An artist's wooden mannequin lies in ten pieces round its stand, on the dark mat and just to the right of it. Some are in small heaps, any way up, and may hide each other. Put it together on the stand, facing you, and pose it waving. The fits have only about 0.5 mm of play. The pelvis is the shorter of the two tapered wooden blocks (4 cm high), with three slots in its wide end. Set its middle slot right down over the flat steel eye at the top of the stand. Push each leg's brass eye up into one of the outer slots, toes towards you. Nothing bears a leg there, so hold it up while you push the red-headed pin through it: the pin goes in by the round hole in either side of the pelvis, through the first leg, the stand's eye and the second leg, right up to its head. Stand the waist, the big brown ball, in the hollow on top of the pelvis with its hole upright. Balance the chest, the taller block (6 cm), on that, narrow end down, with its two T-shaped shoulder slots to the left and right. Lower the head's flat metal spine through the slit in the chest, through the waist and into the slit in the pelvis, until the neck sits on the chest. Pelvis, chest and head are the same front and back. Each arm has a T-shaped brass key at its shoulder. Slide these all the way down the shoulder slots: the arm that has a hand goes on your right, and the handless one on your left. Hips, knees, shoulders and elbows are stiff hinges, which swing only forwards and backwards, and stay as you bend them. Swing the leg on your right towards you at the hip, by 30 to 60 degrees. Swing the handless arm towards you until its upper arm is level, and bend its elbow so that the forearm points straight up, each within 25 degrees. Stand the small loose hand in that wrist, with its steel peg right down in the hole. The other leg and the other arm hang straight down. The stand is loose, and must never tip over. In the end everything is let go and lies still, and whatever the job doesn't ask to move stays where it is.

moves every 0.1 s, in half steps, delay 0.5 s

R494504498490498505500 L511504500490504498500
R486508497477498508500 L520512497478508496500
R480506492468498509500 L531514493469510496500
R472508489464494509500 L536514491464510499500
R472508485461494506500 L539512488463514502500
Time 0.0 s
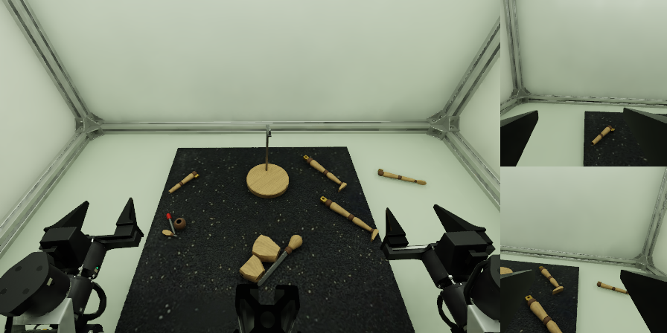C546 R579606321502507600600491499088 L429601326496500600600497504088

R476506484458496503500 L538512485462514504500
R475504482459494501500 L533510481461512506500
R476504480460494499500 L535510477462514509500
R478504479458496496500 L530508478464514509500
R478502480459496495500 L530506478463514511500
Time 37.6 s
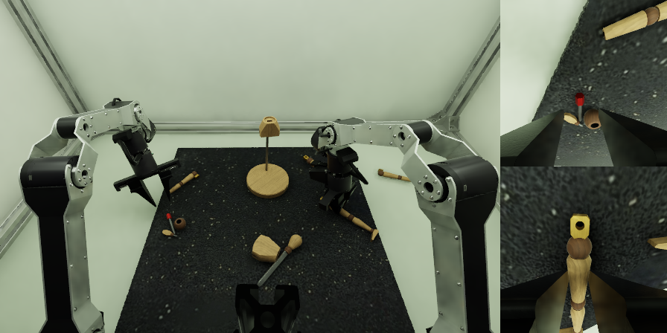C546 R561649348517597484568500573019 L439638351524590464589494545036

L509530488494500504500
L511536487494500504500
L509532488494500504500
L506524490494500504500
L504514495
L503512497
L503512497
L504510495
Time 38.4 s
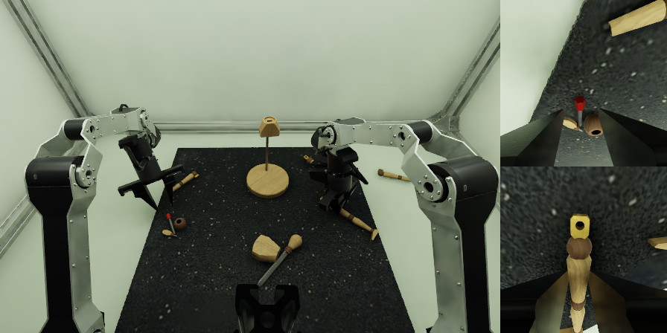C546 R561649348517597484568500573019 L441644348522589461589498545036

L504512495
L504514495
L504512495
L503506497
hold
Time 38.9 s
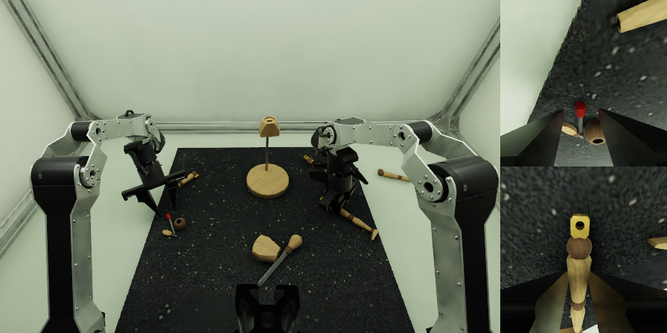C546 R561649348517597484568500573019 L441646347521589459589500545036

hold
hold
hold
hold
hold
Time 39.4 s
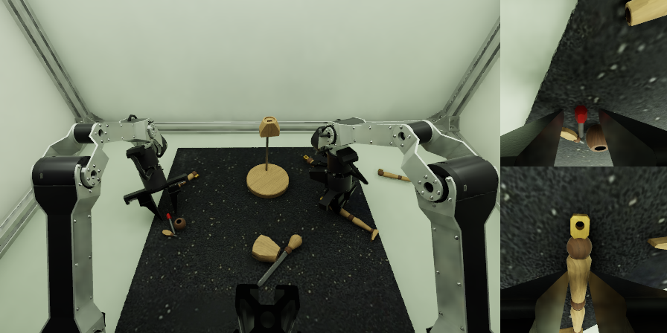C546 R561649348517597484568500573019 L442649346520589459589500545036

L500500500503500499492
L500500500503500499492
L498500499500500500484
L498500499500500500484
L500500500500500500485
L500500500500500500489
L499500502500500500491
L499500502500500500492
L500500500500500500495
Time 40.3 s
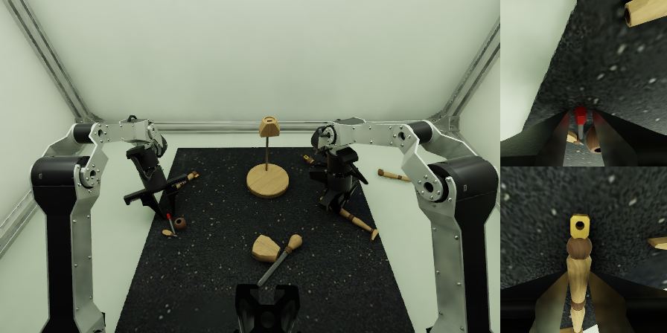C546 R561649348517597484568500573019 L442649346520589460589500545020

hold
hold
hold
hold
hold
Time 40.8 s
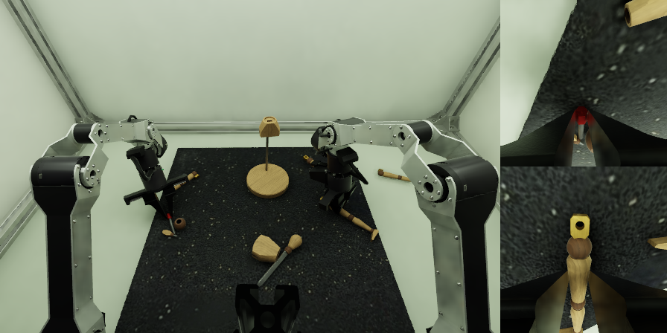C546 R561649348517597484568500573019 L442649346520589460589500545012

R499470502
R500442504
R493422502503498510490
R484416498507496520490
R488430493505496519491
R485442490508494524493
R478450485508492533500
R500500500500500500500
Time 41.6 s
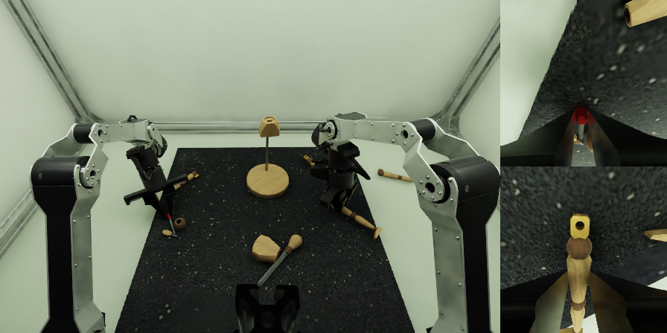C546 R560642347516597482568502574013 L442649346520589460589500545012

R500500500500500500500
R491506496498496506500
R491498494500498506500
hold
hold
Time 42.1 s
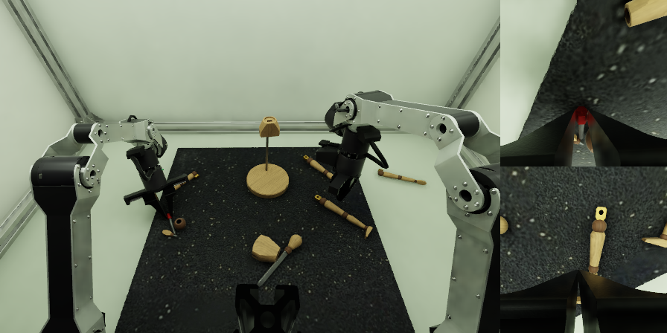C546 R557630345500599487564510577000 L442649346520589460589500545012

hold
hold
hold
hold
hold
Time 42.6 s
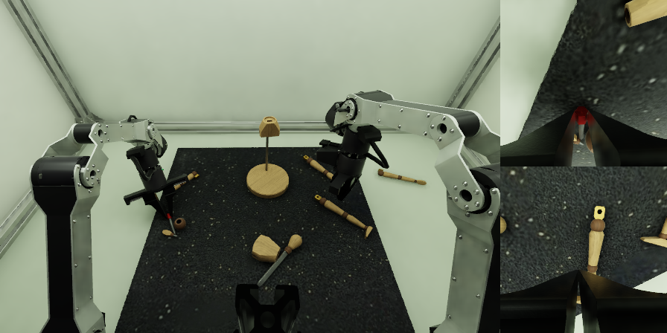C546 R556631345499599486562512577000 L442649346520589460589500545012

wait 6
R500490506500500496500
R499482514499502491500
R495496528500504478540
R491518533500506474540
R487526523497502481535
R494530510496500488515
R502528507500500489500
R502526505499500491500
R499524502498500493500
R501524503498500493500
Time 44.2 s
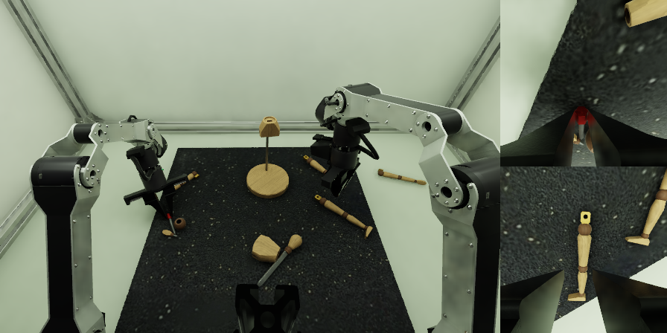C546 R555631350511598486566503575041 L442649346520589460589500545012

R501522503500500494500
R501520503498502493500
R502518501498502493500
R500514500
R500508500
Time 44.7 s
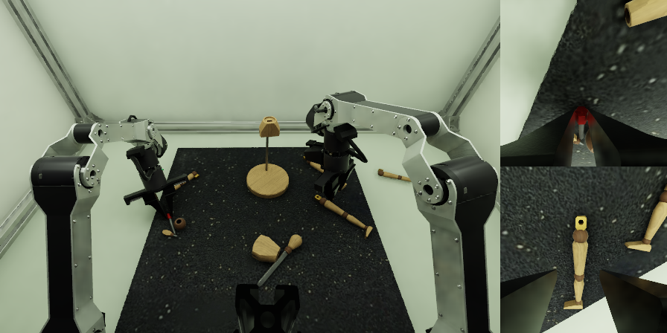C546 R555635351516598486567500574044 L442649346520589460589500545012

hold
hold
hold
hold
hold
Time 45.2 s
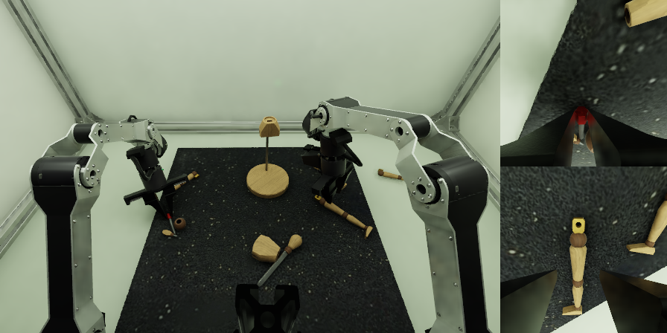C546 R555638351518597486568498574044 L442649346520589460589500545012

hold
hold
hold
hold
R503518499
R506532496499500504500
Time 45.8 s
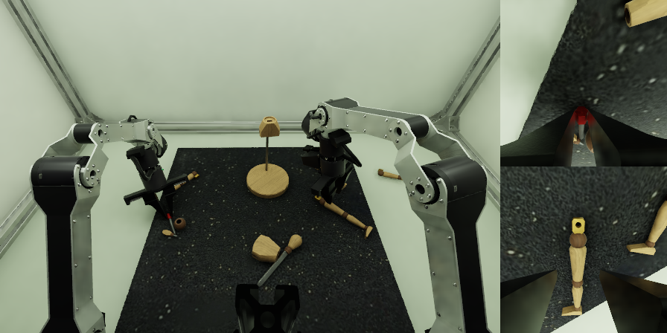C546 R556638351519597486568497574044 L442649346520589460589500545012

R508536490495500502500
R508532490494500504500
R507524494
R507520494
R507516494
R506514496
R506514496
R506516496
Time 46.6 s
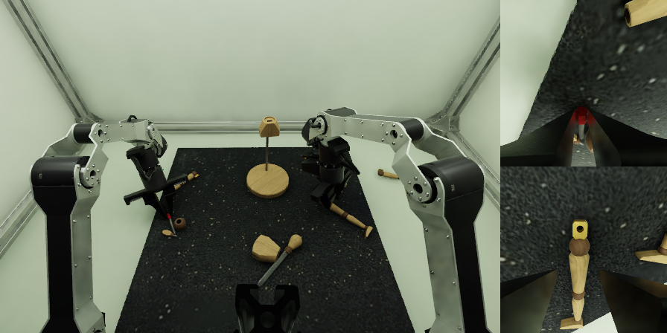C546 R556645351518597485567499574044 L442649346520589460589500545012

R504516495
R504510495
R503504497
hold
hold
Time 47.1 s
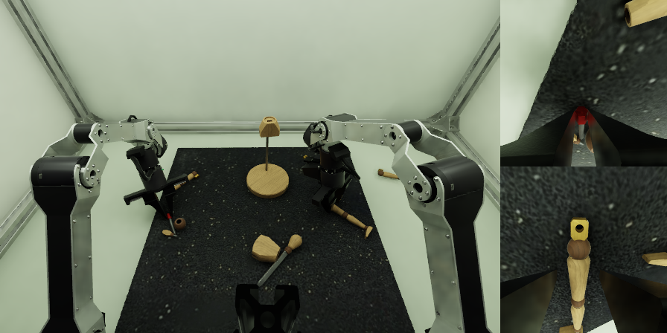C546 R557648350518597485567499574044 L442649346520589460589500545012

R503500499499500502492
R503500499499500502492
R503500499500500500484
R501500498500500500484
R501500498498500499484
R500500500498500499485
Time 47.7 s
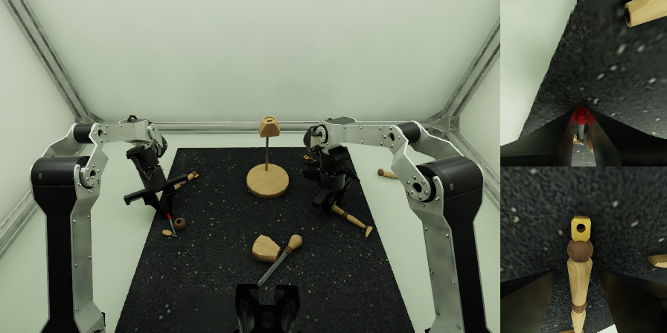C546 R557649350518597485567499574042 L442649346520589460589500545012

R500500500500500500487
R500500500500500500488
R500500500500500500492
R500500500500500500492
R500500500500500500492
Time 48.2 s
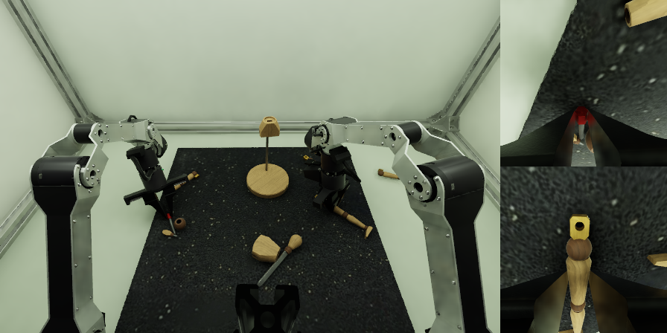C546 R557649350518597485567499574019 L442649346520589460589500545012

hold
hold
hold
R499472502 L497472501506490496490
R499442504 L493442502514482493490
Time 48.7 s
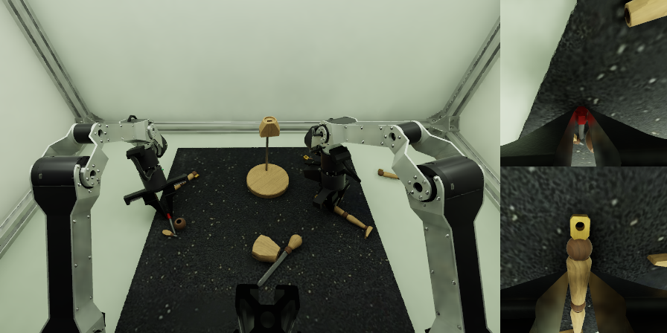C546 R557649350518597485567499574019 L442649346520589460589500545012

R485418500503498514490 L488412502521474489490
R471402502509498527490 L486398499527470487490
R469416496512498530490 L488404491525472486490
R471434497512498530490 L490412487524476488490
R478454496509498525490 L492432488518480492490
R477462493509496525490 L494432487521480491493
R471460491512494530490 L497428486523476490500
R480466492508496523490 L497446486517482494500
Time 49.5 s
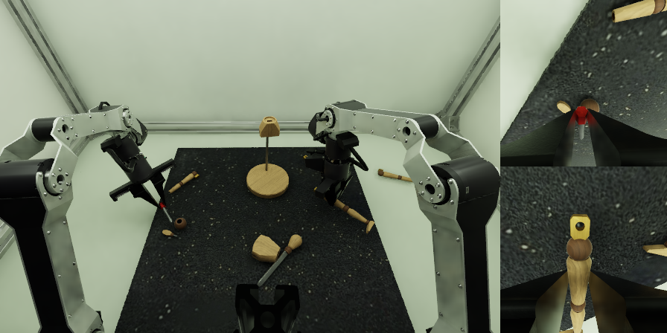C546 R553635348505599484566509575019 L440632346535591478578484560012

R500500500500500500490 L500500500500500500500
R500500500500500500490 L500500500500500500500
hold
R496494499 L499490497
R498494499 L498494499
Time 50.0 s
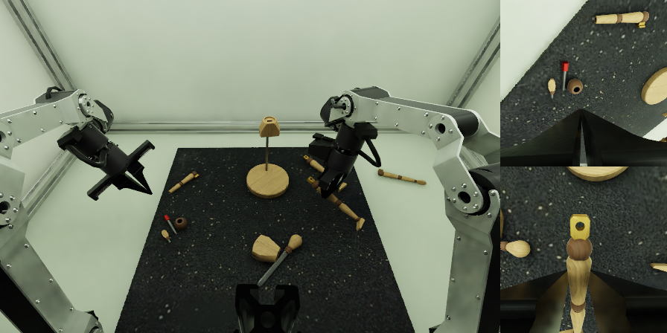C546 R546627346482598489560519578019 L439616343544590499566469569000

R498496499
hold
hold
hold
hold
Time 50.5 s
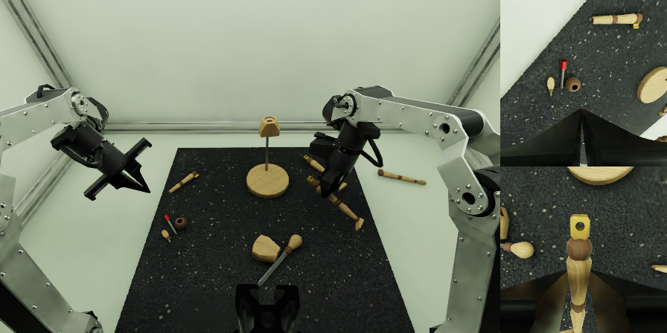C546 R547628346482598489560520578019 L439616343544590499566469568000

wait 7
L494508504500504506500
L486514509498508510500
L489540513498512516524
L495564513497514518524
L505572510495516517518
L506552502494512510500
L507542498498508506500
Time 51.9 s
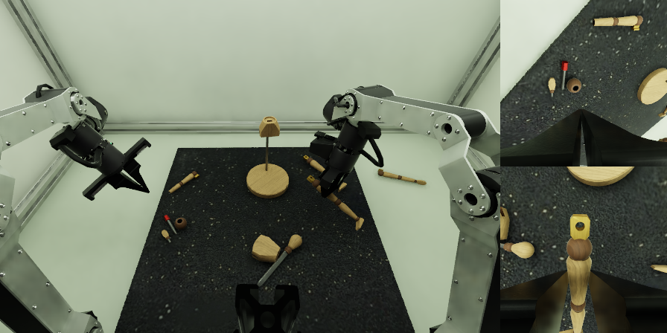C546 R546627346482598489560520578019 L438617343541591499567471568000

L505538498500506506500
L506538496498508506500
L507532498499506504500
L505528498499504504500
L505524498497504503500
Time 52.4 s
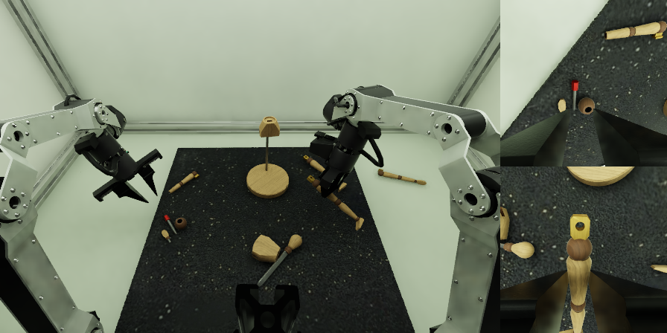C546 R546627346482598489560520578019 L437628346530595495575480563025

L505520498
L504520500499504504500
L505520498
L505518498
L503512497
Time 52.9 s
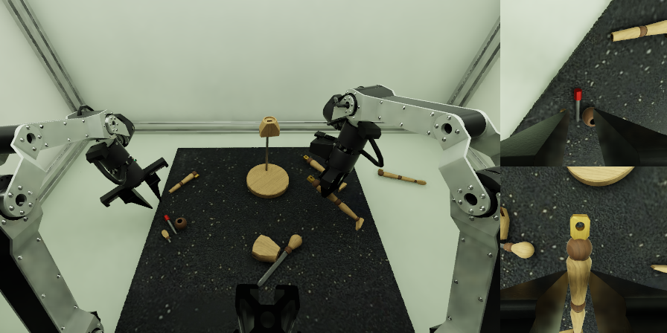C546 R546627346482598489560520578019 L437634346526596494578482561025

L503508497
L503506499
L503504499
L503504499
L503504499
